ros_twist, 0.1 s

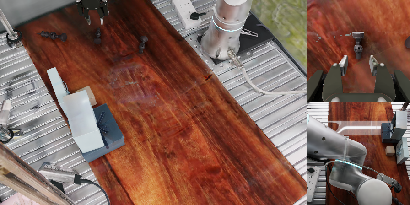R 432 -308 83, 6 12 -99, 90 -44 0, 45. Camera 637 550 1007, -23 -39 -89, -88 47 2

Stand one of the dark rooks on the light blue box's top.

twist: {linear: {x: -0.003, y: -0.004, z: 0.003}, angular: {x: 0.00, y: 0.00, z: 0.00}}
gripper: {position: 0.045}
